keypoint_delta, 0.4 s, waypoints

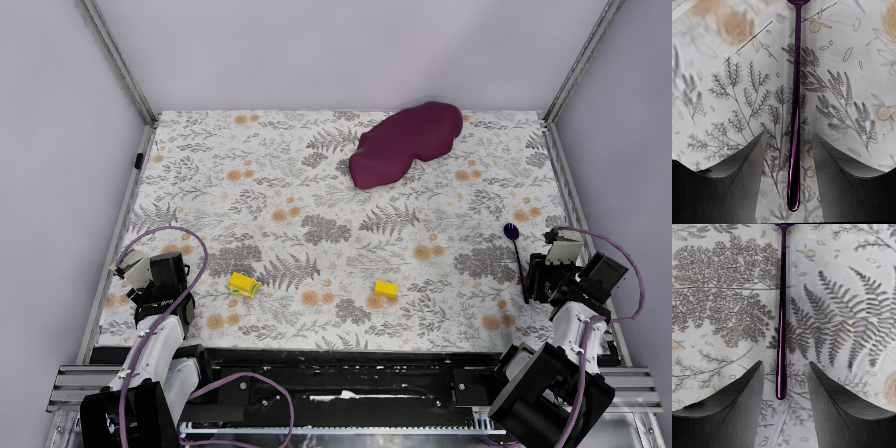R 430 906 395, -1 65 76, 100 -2 3, 31. L -394 939 357, -62 66 42, 57 1 82, 34. Camera 969, -1 86 51, 100 1 0

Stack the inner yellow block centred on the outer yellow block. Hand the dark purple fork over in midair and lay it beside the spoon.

R443458499421503456433508503 L500514504504498507497498501
